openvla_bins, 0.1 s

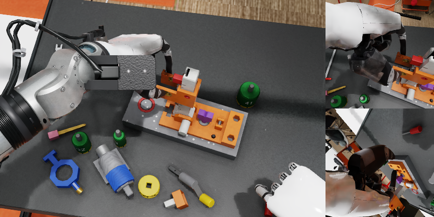R 179 140 651, -11 -3 99, -82 -57 -11, 29, tips 11 83 183, 0 126 183, -11 82 116, -28 85 117, -46 87 119. L 6 -46 694, 49 50 71, -30 86 -41, 33, tips 6 -77 185, -4 -128 181, -16 -84 118, -33 -83 117, -51 -87 118. Camera 765, 0 -41 -91

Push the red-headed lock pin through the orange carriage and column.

129 132 132 128 137 117 92 128 128 128 128 128 128 128 128 128 128 128 128 128 128 128 128 128 128 128 128 128 0 128 128 128 128 128 128 128 128 128 128 128 128 128 128 128
